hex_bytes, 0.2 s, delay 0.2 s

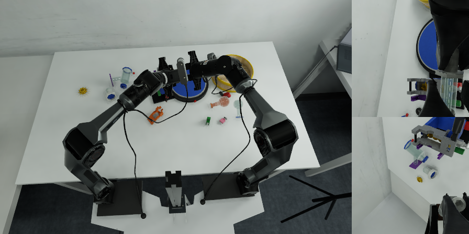R 15 641 533, -66 63 40, 18 65 -74, 14. L -24 648 528, 29 68 68, 19 65 -74, 30. Camera 924, -1 89 46, 100 1 0

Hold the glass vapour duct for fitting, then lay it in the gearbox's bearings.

80E80080D7FD80B802FFF80480870D805807801B36
